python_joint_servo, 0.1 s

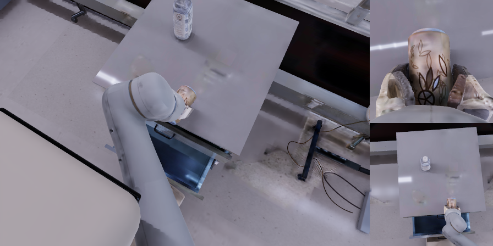R joints -37 -1 80 88 -19 77 55, 387 -12 79, 43 -6 -90, -12 -99 1, 61. Camera 192 -141 657, 25 14 -96, 50 -87 0
arm.servo_j([-0.637, -0.023, 1.401, 1.534, -0.329, 1.340, 0.960])
arm.gripper.move(0.061)

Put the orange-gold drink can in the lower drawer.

arm.servo_j([-0.725, -0.103, 1.358, 1.571, -0.173, 1.274, 0.708])
arm.gripper.move(0.020)
